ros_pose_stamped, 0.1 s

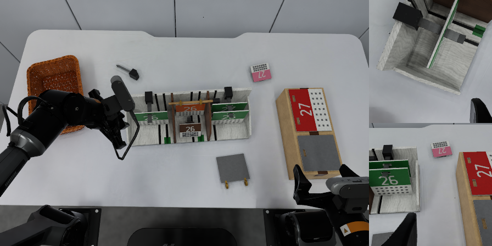R 113 -309 292, 87 2 -48, 1 -100 -1, 100. L 254 163 233, 27 -28 -92, -86 -49 -10, 20. Camera -5 3 877, 37 -1 -93, 0 -100 1
right_pose: {position: {x: 0.1126, y: -0.3091, z: 0.2916}, orientation: {x: -0.861, y: -0.001, z: -0.508, w: 0.008}}
right_gripper: {position: 0.0998}
left_pose: {position: {x: 0.2540, y: 0.1627, z: 0.2327}, orientation: {x: 0.843, y: -0.500, z: 0.189, w: 0.052}}
left_gripper: {position: 0.0204}

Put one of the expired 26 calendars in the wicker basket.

left_pose: {position: {x: 0.2756, y: 0.1383, z: 0.2198}, orientation: {x: 0.812, y: -0.557, z: 0.163, w: 0.059}}
left_gripper: {position: 0.0202}
